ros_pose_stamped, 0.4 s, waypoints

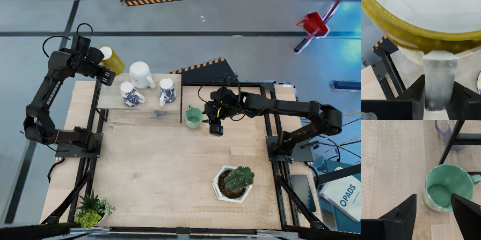R 102 -86 174, 9 65 -76, 100 -5 8, 34. L 270 366 255, 43 -21 -88, -47 -88 -2, 14. Camera -288 16 1037, 40 0 -92, 2 -100 0
right_pose: {position: {x: 0.1020, y: -0.0861, z: 0.1739}, orientation: {x: -0.669, y: -0.656, z: -0.277, w: 0.213}}
right_gripper: {position: 0.0341}
left_pose: {position: {x: 0.2698, y: 0.3658, z: 0.2553}, orientation: {x: 0.940, y: -0.236, z: 0.242, w: 0.049}}
left_gripper: {position: 0.0138}

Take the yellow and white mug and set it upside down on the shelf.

right_pose: {position: {x: 0.1061, y: -0.0856, z: 0.1561}, orientation: {x: -0.683, y: -0.666, z: -0.237, w: 0.184}}
right_gripper: {position: 0.0344}
left_pose: {position: {x: 0.2572, y: 0.3671, z: 0.2349}, orientation: {x: 0.936, y: -0.290, z: 0.192, w: 0.056}}
left_gripper: {position: 0.0001}
